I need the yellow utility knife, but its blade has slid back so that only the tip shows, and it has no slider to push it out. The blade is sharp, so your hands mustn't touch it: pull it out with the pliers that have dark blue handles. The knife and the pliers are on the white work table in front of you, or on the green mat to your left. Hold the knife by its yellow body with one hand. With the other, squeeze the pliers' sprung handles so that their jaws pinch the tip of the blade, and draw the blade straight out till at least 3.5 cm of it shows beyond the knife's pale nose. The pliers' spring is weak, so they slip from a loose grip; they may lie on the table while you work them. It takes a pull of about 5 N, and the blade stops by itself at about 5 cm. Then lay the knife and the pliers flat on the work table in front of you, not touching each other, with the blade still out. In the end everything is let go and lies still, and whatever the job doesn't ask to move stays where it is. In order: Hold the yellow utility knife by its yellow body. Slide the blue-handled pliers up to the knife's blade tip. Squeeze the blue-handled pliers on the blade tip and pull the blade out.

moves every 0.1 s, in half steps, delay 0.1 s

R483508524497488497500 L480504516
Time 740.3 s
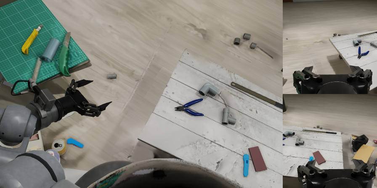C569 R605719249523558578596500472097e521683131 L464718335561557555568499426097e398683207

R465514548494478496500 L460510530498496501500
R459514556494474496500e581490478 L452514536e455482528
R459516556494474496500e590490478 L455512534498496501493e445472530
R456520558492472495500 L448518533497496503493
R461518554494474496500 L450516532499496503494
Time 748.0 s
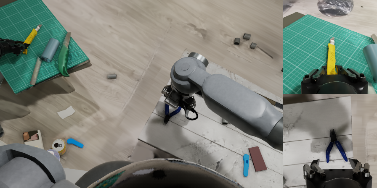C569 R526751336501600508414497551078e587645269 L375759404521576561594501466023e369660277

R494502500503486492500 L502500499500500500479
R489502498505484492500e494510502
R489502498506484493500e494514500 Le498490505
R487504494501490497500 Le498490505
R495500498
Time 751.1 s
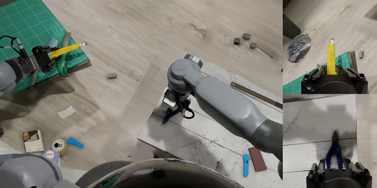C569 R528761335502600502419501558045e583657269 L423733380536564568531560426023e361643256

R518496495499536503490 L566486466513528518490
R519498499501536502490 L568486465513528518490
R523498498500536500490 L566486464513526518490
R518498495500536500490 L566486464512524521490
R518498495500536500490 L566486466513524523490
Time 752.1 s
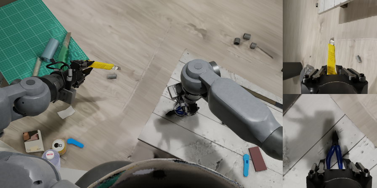C569 R538761333502600500472500596045e588659264 L456726363539564567471577443023e362633270

R519498495500536500490 L568484465514522525490
R517500494498536501490 L568484465514522525490
R516502496499536503490 L567486462514520525490
R516504498501530502490e510498492 L565488462514520525490
R516504498501526502490e509496495 L569488461512522525490
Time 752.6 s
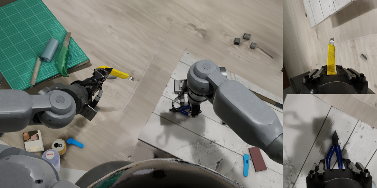C569 R542762332502600499501501600045e590661262 L470723356536564568446574460022e366634285

R513502499499514498530 L566486466514518525490e518624497
R506500498500504500530 L576482463516520526490e535618523
R502500499501500508526 L584482457517524528490e548630525
R500500500502500516508 L584484457517524528490e558642506
R502500499501502525500 L577498460513520523490
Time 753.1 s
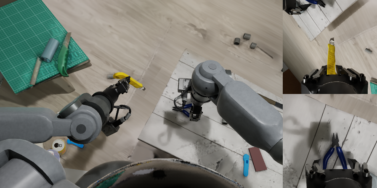C569 R543762332496600500509500600073e593662258 L488719347532563571421559484022e375662287

R500498500502502533500 L568512465511520524490
R505498502505504535500 L563526469511518524490e569606480
R510498503504504533500 L560532471513516523490e568596472
R509498501502504521500e519506476 L539528479506510515490
R510498505501504515500e511500485 L529530487504508509490
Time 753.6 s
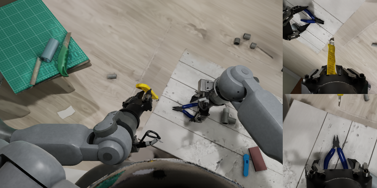C569 R542762331471596502509501600073e599666250 L502724339531562572410544501022e389687284

R503498503501500515500 L527530492508508510490
R507500502501502513500 L525534488504508511490e530540467
R504500500502502510500 L521528492504506509490e526538460
R503498501502502510500 L515522494504502505490
R503498501501502508500 L509518496502502506490
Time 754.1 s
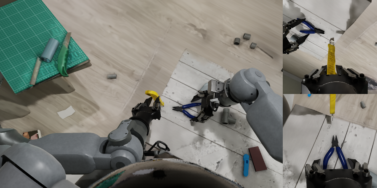C569 R542762332459591503509500600073e601667247 L509731336531561573407535510022e396696278

R505500502 L512512498
L511504502e516522468
L511504502e516524458
L506506500
L508504503
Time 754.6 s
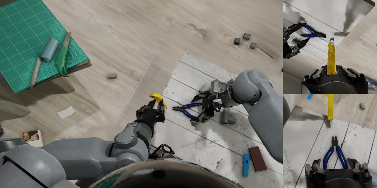C569 R542762332458591504510500600073e601668246 L512733335531561573407534511022e400700273

L508504503
L507504502e513516467
L505502502e511514466
L498504501
L498500505
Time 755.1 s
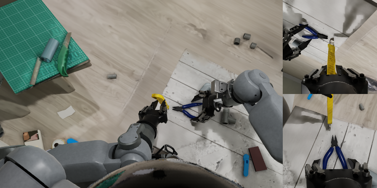C569 R542762332458590504510500600073e601668246 L514734335530561573407534510022e402702269

hold
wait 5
L503502503
L505504507
L507506508
L509506507e515514471
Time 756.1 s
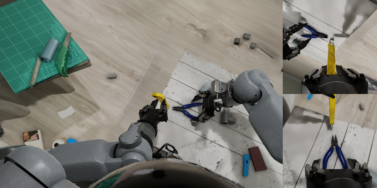C569 R542762332458591504510500600073e601668246 L514734337530561573406534510022e404703268

L510506503e518516463
L506506500
L508504499
L513500499
L512502498e519512471
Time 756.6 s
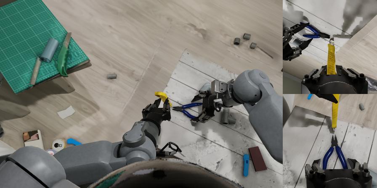C569 R542762332458591504510500600073e601668246 L517735337530561573407534510022e407706263

L510500498e520514462
L507504495
L507502497
L504502499
Le504502488
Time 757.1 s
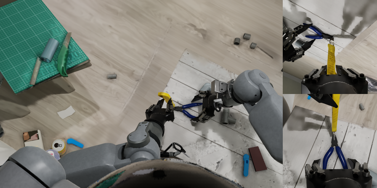C569 R542762332458591504510500600073e601668246 L519735337530561573407534510022e411708259

Le504502488
hold
hold
hold
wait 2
R501500502500500500460
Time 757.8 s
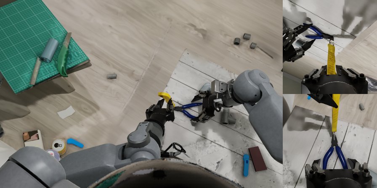C569 R542762332458591504510500600073e601668246 L519735337530561573406534510022e411708258

R501502504500500500460
R500506504500500500460
R497506503500500500460
R496506501500500500460
R498506501499500498460
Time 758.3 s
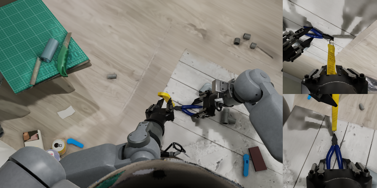C569 R543762332457590504510500600045e601668246 L519735337530561573406534510022e411708258

R498504501499500498460
R496506501
R496510501
R498512501
R498512501
R498512501
R498512501
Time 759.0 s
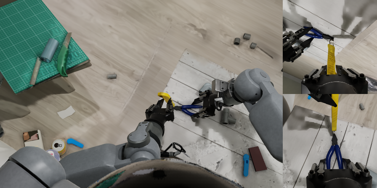C569 R543762332457590503509501600045e601668247 L519735337530561573406534510022e411708258

R498512501
R498510501
R498510501
R498510501
R498510501
R498512501 L500494500
R498512501 L498490501
R498512501 L496480501
R498512501 L493472505e507504474
R498512501 L492464507e507504467
R498512501 L490462508
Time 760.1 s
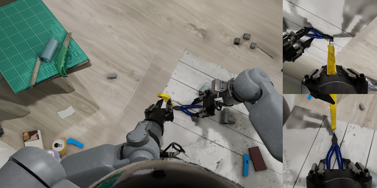C569 R543762333457590503509501600045e600668247 L518732336530562572406533510022e412709255

R499512498 L490460508
R499512498 L490462508
R499514498 L493464509e507502480
R499514498 L493466509e512504474
R499514498 L495474508
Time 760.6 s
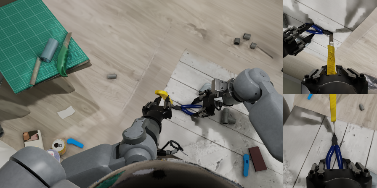C569 R542762333457590504509500600045e600668247 L516726336530563572406533510022e413709252

R499516498 L497482510
R501516497 L499484509
R501516497 L499486509
R500516496 L499486509
R500514496 L499486509
R500514496 L498486507
R502514495 L500490506
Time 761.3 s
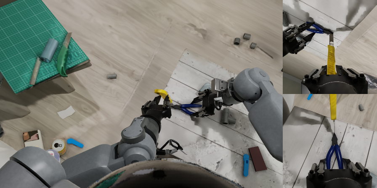C569 R542762333457590504509500600045e600668247 L516725336530562573406533510022e414709251

R502514495 L500494504
R502514495 L500496504
R502514493
R502514493
R502514493
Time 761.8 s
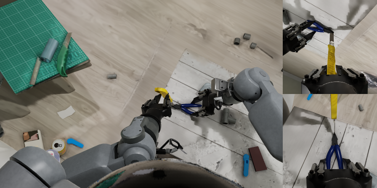C569 R542761333457590504509500600045e600668247 L516724337530561573406534510022e414709251

R503516492
R503516492499500498530
R502514493499500498530
R503514490497500499525
R501510491497500499508 L496512495
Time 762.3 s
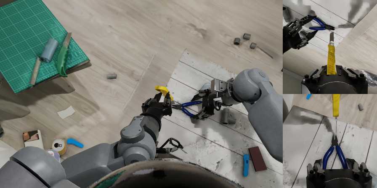C569 R542762333458590504509500600072e600668247 L516722338531560574407535511022e414709251

R500508494 L496512495
R500508494 L499510496
R500508494 L499506498
R500508494 L499504498
R508468486500502500500 L487480494488500492490
